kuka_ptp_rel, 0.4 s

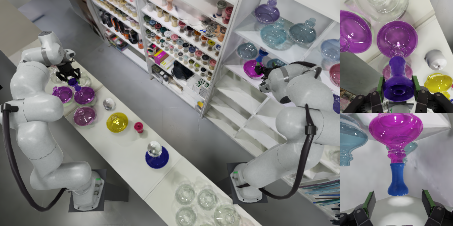R joints 31 -2 -47 -134 152 157 22, 616 -628 291, 93 -5 -38, 5 100 0, 87. L joints 5 25 5 -94 -2 105 2, 598 571 208, -23 -3 -97, 15 -99 0, 54. Camera -149 -26 1308, 41 -1 -91, -4 -100 -1

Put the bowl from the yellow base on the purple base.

L: PTP_REL {A1 -0.06, A2 0.00, A3 -0.01, A4 0.04, A5 -0.01, A6 -0.01, A7 -0.06}
L: GRIP(14.4)
